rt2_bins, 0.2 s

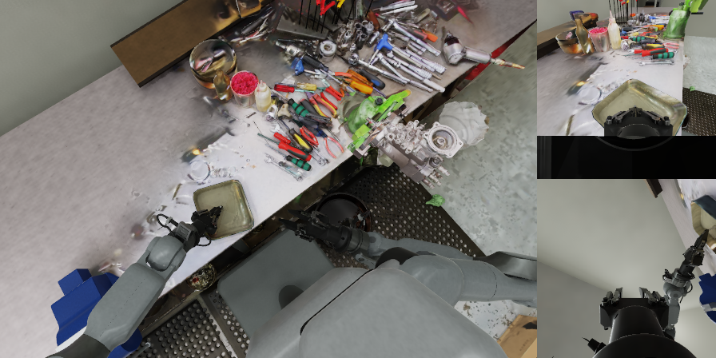R 261 -112 269, 72 54 44, -2 65 -76, 45. L 442 20 33, 25 -67 -70, -93 -36 0, 5. Camera 184 6 1103, 22 -16 -96, -59 -80 0

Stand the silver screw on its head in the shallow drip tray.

0 128 128 128 128 128 128 128 128 128 128 129 128 128 255
